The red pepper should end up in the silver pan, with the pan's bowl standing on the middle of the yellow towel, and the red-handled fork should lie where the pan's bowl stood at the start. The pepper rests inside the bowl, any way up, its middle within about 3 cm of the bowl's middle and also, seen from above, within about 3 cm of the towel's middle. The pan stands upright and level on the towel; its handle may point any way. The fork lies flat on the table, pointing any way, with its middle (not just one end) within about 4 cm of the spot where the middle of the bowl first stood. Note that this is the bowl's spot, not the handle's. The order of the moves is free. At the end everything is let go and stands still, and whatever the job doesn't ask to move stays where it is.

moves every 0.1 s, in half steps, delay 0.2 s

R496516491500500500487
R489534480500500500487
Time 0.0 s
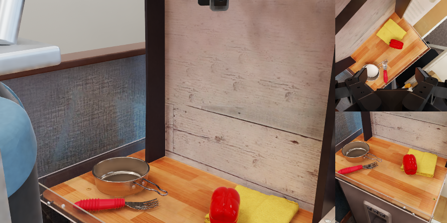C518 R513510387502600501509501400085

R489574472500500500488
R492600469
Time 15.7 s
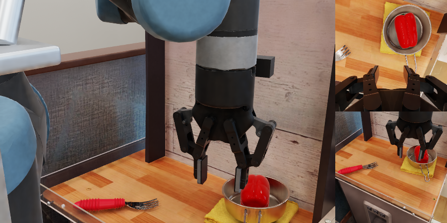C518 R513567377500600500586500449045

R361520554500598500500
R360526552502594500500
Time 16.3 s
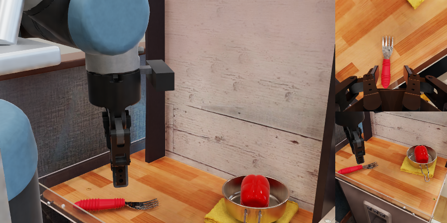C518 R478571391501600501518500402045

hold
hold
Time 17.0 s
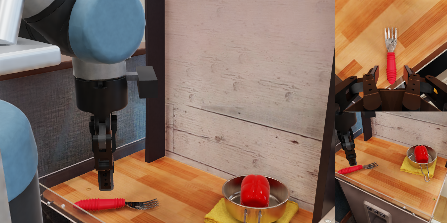C518 R474575392500600500512500401045

R496540499
R496534499
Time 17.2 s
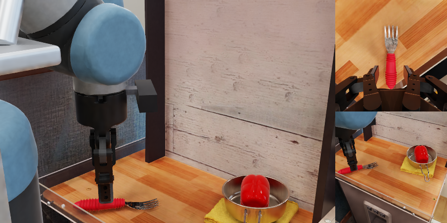C518 R474580392500600500514500401045

R498518499498500500460
R500508498498500500460
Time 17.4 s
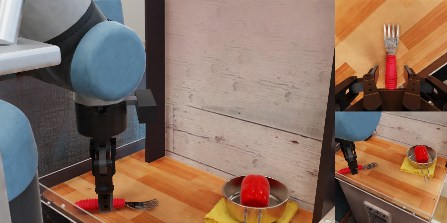C518 R474583392500600500514500401045

R500500500500500500460
R500498500500500500472
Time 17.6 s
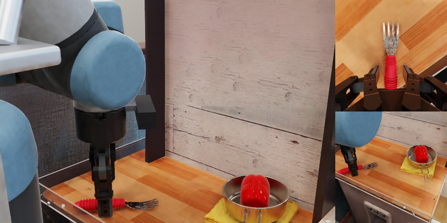C518 R474585392500600500514500401035

R500500500500500500476
R500500500500500500476
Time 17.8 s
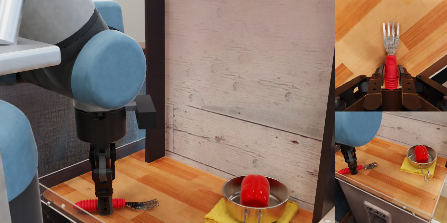C518 R474585392500600500514500401024

R500500500500500500476
hold
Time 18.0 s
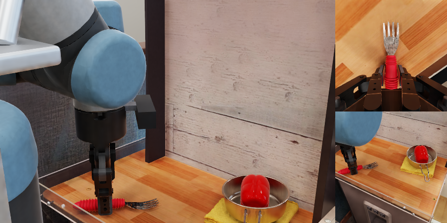C518 R474585392500600499514499401024

hold
hold
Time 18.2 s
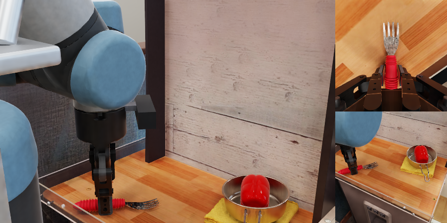C518 R474585392500600499515499401024

hold
R500478502
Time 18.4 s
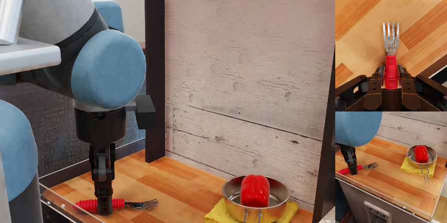C518 R474585392500600499514499401024

R500456502
R503424528
R501412553
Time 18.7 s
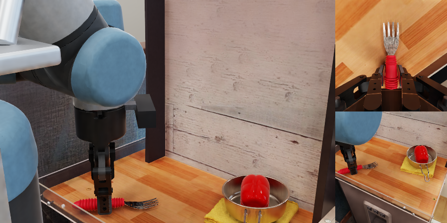C518 R473583392500600499514499401024

R502446592
R500490611
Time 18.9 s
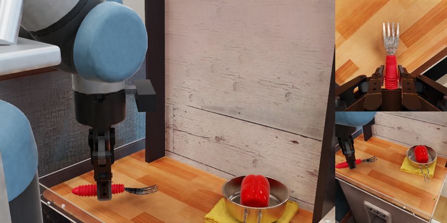C518 R474577394500600499514499401024

R499542591
R500554558
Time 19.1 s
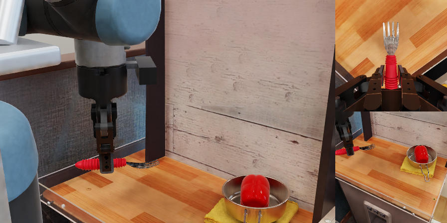C518 R474572403500600499514499401024

R498558519
R500548508
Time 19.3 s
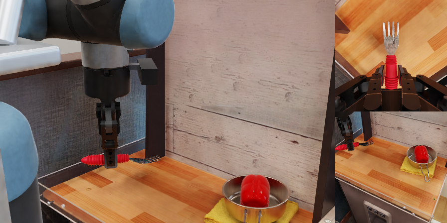C518 R474575411500600499514499401024

R498536500
R498530499
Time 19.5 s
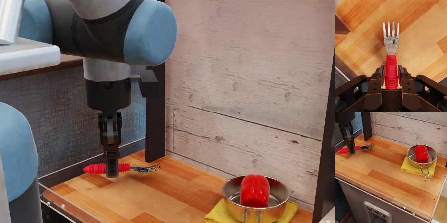C518 R474580413500600499514499401024

R498516499
R500508498
